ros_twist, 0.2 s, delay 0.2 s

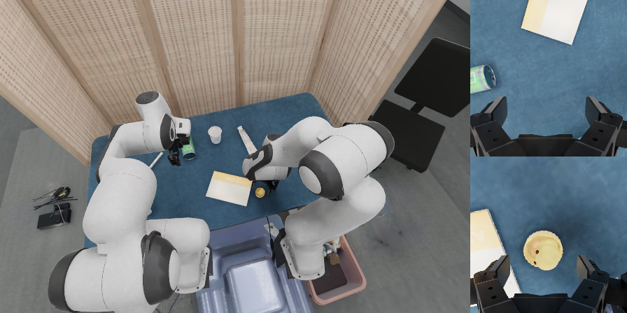R 258 -110 57, -21 12 -97, -52 -85 0, 67. L 335 236 297, -1 -7 -100, -100 4 0, 77. Camera -186 43 1126, 51 -3 -86, -9 -100 -2

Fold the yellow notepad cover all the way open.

right_twist: {linear: {x: -0.011, y: 0.117, z: 0.014}, angular: {x: -0.06, y: -0.12, z: 0.14}}
right_gripper: {position: 0.060}
left_twist: {linear: {x: 0.041, y: -0.061, z: -0.116}, angular: {x: -0.39, y: 0.08, z: -0.15}}
left_gripper: {position: 0.059}
